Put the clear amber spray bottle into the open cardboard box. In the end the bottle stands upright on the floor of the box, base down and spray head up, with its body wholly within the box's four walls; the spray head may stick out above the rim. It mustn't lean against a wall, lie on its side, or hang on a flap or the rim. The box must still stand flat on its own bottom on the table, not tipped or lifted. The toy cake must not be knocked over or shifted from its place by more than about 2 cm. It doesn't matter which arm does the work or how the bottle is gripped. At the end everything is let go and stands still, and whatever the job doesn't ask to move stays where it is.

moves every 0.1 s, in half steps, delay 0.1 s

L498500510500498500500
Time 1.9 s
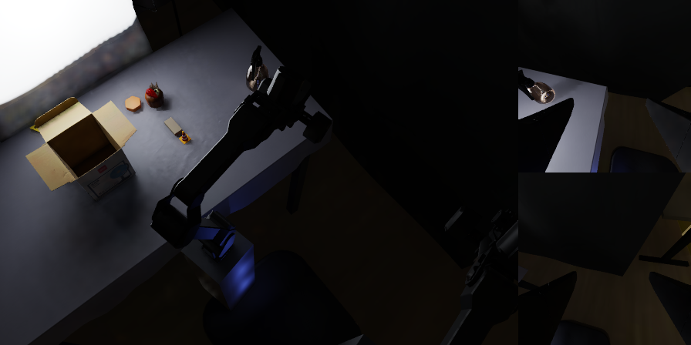C565 R625711318549562561577501437087 L529713397549564559576502435087

L494500536497492501500
L485502571494484504500
L474506604491476505500
L459514628491470507500
L444526643489468506500
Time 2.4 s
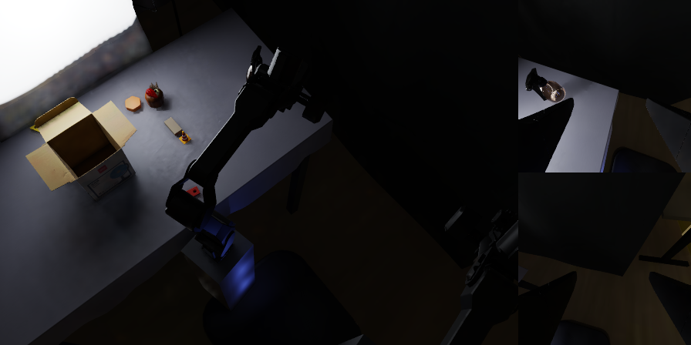C565 R625711318549562561577501437087 L525715413540568562584501445087

L426534649488466504500
L413546644488468504500
L404550630488468504500
L408550608490472503500
L424540580493480502500
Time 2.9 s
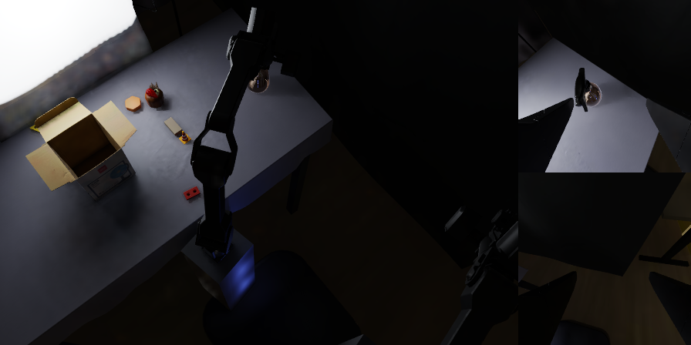C565 R625711317549562561577501437087 L505726448519576562596500470087

L452526546496488500500
L482510519
L498500506
L500498500
hold
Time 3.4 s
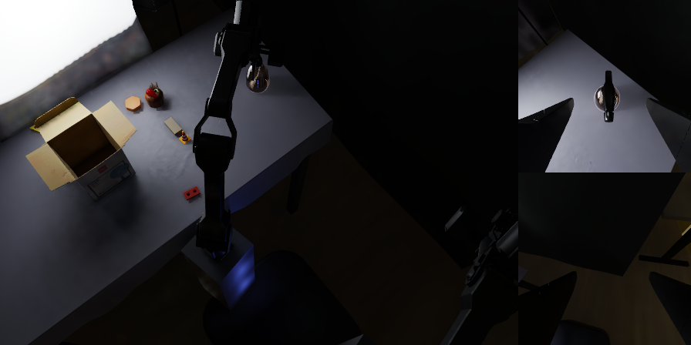C565 R625711317549562561577501437087 L497732456514578561598500478087

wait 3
L502508507500500500463
L503516514500502500463
L503524519500502500477
L503526519
L503520514499500502510
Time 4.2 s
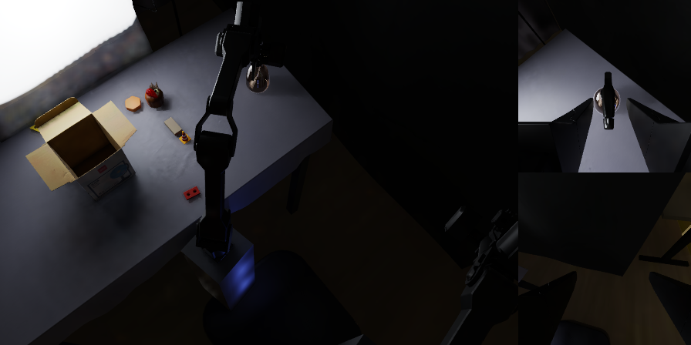C565 R625711317549562561577501437087 L497735459515578561597500477047

L503522514
L503524514
L504526517
L504528517
L501522513
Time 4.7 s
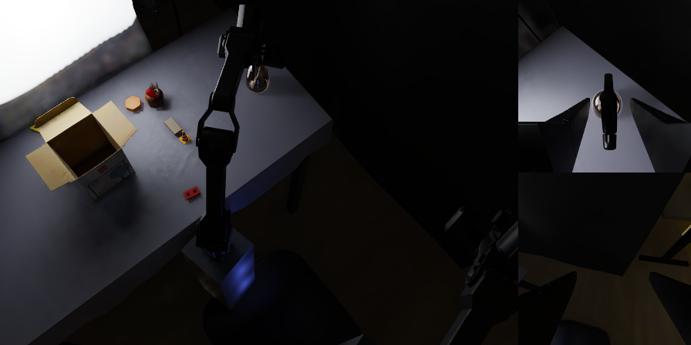C565 R625711317549562561577501437087 L498741462514578560597500477048

L503518510
L501514509
L500508506500500500460
L501504503500502500460
L500502500500500500465
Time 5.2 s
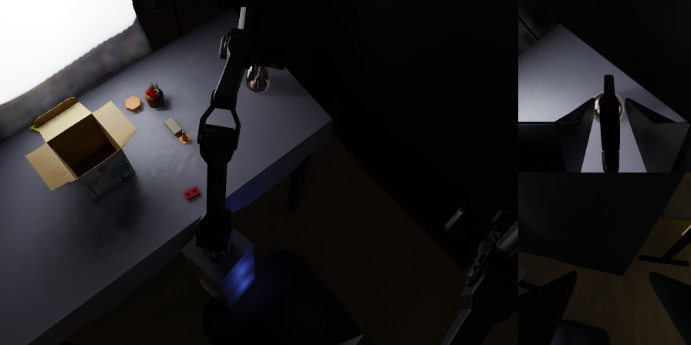C565 R625711317549562561577501437087 L499744464514578560597500477026

L500500500500500500485
L498502499500500500485
L497500501500500500485
L497462497501498498490
L496422494503496499490
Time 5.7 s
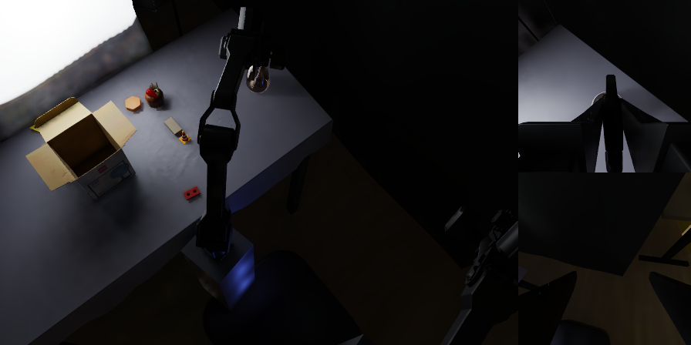C565 R625711317549562561577501437087 L499743464514578560597500476016

L495400491507492498490
L493400491510490497490
L492404486510490497490
L491404484510488497490
L486404475512486496490
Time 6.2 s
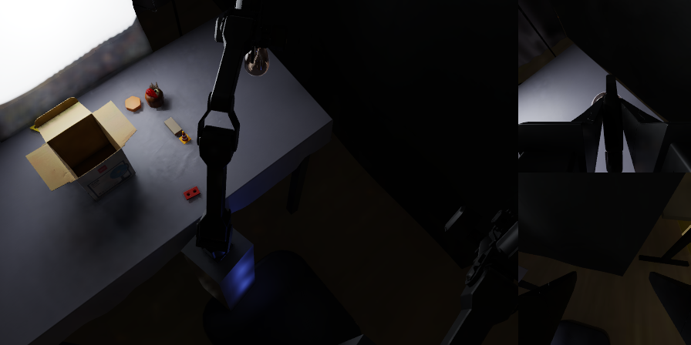C565 R625711317549562561577501437087 L497720462512574566598500483016

L484406470512486496490
L479414462512486496490
L475418454514486497490
L484452470510490497490
L495486491
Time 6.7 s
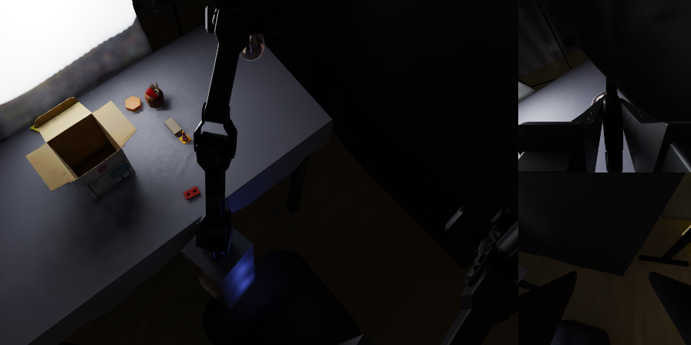C565 R625711317549562561577501437087 L493698454506566575600498494016

L499504502
hold
hold
hold
L489500500
L460500497498492499490
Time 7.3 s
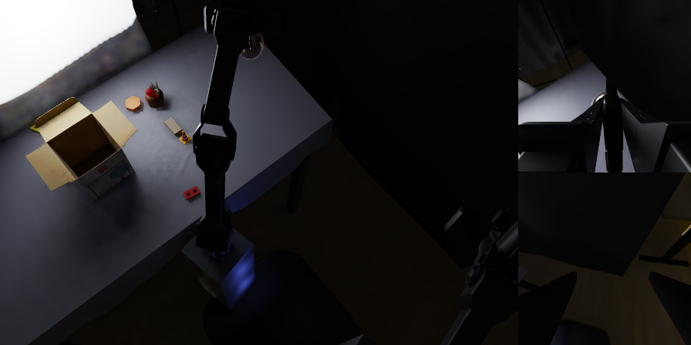C565 R625711317549562561577501437087 L492698453505566575600498495016

L417500493497484501490
L379498485497476503490
L346496470495468502490
L327498454493464502490
L313500433494460500490
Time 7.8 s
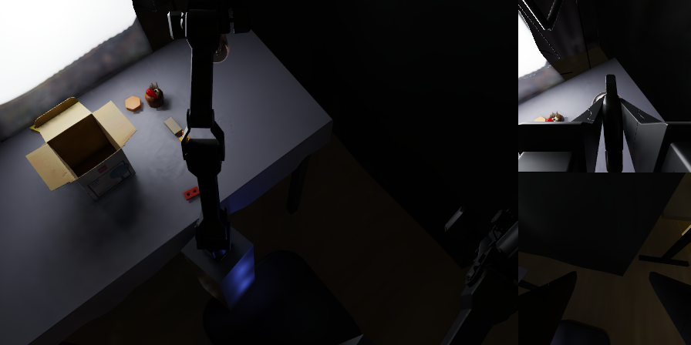C565 R625711317549562561577501437087 L465698449490568572599499515016

L309502412494456500490
L313502390492452499490
L327502372492452499490
L343502359492452499490
L366506355493454497490
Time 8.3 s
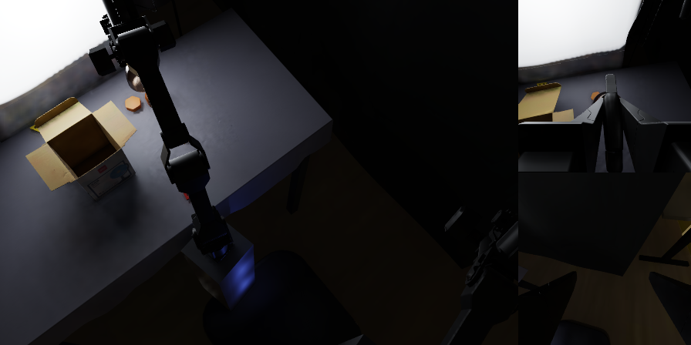C565 R625711317549562561577501437087 L419697424464573558585500552016

L390506354495458496490
L415506361495462496490
L435504376495466496490
L456504399497472497490
L472504424498480499490
